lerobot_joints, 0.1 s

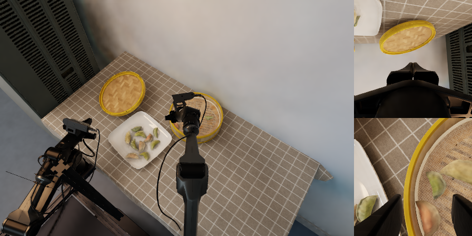R joints 33 132 -111 21 45 -26, 440 73 113, 26 49 -83, 78 -62 -12, 40. L joints 21 -1 2 -4 24 6, 163 352 160, 88 31 -35, -30 95 8, 0. Camera -40 -284 1061, 42 31 -85, 59 -81 0
{"right_j1.pos": 33.1, "right_j2.pos": 132.4, "right_j3.pos": -110.8, "right_j4.pos": 20.8, "right_j5.pos": 44.7, "right_j6.pos": -26.0, "right_grip.pos": 40, "left_j1.pos": 21.2, "left_j2.pos": -0.6, "left_j3.pos": 1.7, "left_j4.pos": -4.0, "left_j5.pos": 23.6, "left_j6.pos": 5.9, "left_grip.pos": 0}

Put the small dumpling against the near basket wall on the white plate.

{"right_j1.pos": 32.8, "right_j2.pos": 137.1, "right_j3.pos": -114.9, "right_j4.pos": 21.3, "right_j5.pos": 43.7, "right_j6.pos": -26.4, "right_grip.pos": 40, "left_j1.pos": 21.2, "left_j2.pos": -0.6, "left_j3.pos": 1.7, "left_j4.pos": -4.0, "left_j5.pos": 23.6, "left_j6.pos": 5.9, "left_grip.pos": 0}
